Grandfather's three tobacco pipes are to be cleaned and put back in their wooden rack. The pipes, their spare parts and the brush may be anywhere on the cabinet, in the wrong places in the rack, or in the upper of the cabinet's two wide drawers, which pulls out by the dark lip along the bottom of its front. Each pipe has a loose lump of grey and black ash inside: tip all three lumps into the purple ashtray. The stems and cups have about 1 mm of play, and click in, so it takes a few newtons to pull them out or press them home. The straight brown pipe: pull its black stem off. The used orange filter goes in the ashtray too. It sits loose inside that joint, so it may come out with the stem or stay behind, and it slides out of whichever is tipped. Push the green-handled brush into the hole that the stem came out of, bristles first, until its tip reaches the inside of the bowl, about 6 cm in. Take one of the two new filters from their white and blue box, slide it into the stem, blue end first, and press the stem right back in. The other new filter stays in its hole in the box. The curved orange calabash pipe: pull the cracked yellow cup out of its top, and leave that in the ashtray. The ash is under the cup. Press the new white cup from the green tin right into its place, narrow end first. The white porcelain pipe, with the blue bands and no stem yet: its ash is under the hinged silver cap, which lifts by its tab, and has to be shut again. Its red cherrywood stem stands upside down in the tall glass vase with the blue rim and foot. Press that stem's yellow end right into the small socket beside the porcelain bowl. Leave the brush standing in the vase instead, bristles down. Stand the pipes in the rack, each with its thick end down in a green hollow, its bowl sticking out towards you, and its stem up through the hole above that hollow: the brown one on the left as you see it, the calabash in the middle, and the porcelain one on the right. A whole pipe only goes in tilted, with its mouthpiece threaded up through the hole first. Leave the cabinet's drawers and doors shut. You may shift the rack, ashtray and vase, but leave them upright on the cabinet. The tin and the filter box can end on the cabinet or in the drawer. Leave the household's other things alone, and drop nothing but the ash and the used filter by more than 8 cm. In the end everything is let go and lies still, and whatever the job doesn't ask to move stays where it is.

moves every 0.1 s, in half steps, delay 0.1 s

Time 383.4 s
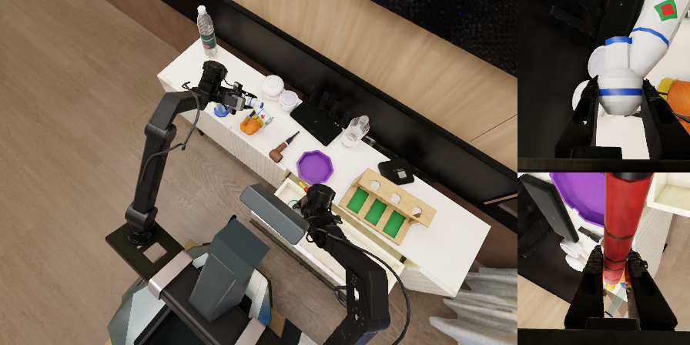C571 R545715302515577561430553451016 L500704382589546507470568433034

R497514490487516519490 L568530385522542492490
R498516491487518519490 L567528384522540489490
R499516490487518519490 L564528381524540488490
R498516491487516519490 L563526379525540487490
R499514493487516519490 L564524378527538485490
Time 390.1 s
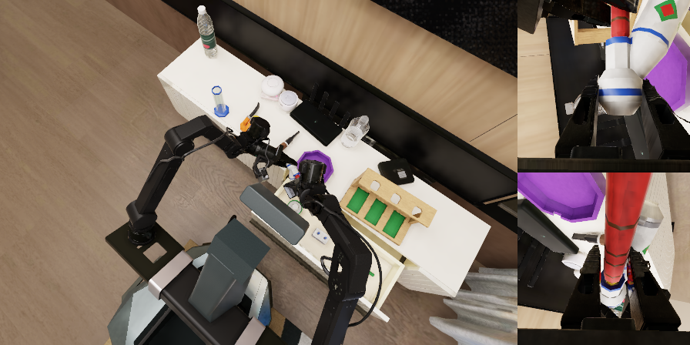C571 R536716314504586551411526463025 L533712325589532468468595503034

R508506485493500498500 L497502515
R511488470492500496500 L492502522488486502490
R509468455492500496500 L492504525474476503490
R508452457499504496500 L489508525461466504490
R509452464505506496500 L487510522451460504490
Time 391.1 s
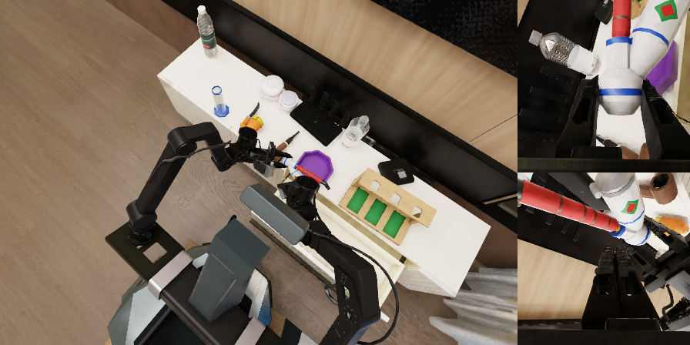C571 R534702312521562575407535497000 L530714332597524496480572433034

R495570504534544497500 L487504519449460501490
R491584508520532496500 L492502515463470503490
R490588506506520495500 L495498512477480501490
R494566500496508495500 L498494507489490499490
R500544494490502495500 L498496504
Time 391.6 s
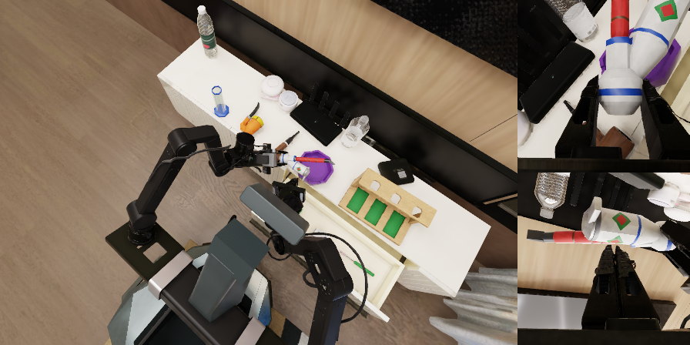C571 R533710314544540581411530534000 L528716335595528513499544410034

R509524492490502495500 L498496504
R510516494492502496500 L498498504
R512516493492502496500 L498498504
R512516493492502496500 L500496506
R509514495493502498500 L501496504
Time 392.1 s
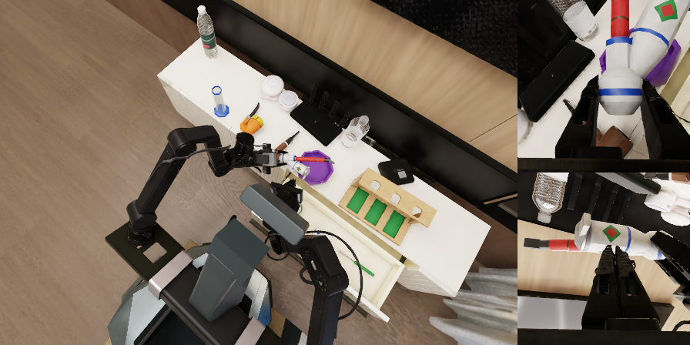C571 R532712314544540580411530534000 L528716335595528513500543410034

R507508496 L500498503
R503504497
hold
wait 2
R514512517
R526522533500504503500
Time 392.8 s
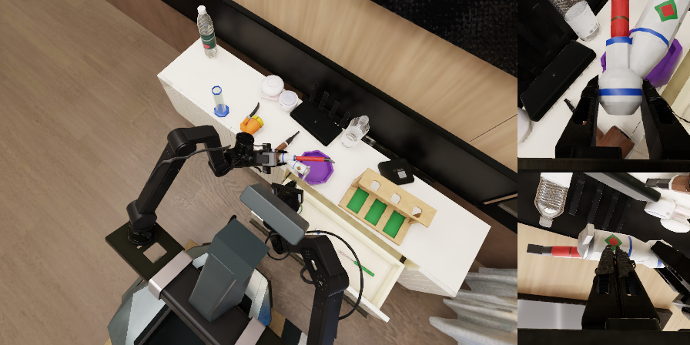C571 R533714314545542579411532533000 L528715336595528514500544410034

R534520528498502501500
R529514515497496497500
R531502497492486491500
R535494486487478488500
R544484484486476486500
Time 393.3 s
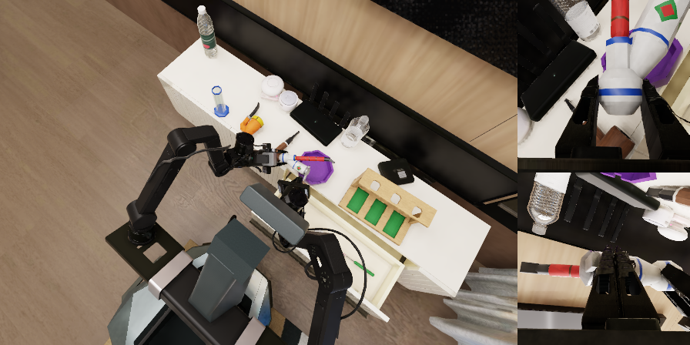C571 R539718318541544580410536526000 L528715336595528514501544410034

R545476488486476486500
R543470495487476485500
R541468499487476485500
R538468502488476486500
R539466506490478488500
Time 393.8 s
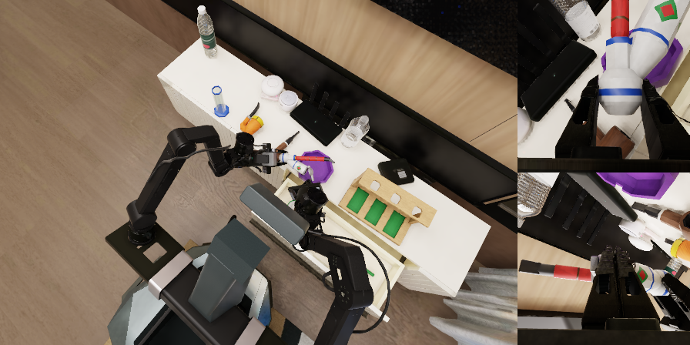C571 R546715316527552581413550497000 L528715336595528514501544410034

R523472499496488493500
R509478492
R491472468
R483464449
R485466463
